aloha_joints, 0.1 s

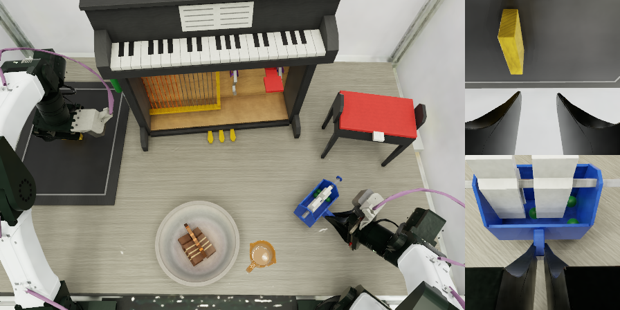R joints -40 70 20 -27 -69 -74, 217 -295 53, 66 67 -36, 70 -71 -5, 10. L joints 6 128 110 -71 -11 96, 435 415 78, 0 20 -98, -100 0 -1, 40. Camera 12 -44 826, 43 -2 -90, 0 -100 2
[0.098, 2.232, 1.925, -1.233, -0.189, 1.669, 0.46, -0.696, 1.220, 0.347, -0.469, -1.199, -1.286, 0.11]

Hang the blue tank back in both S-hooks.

[0.098, 2.232, 1.925, -1.233, -0.189, 1.669, 0.46, -0.696, 1.173, 0.397, -0.515, -1.206, -1.278, 0.00]
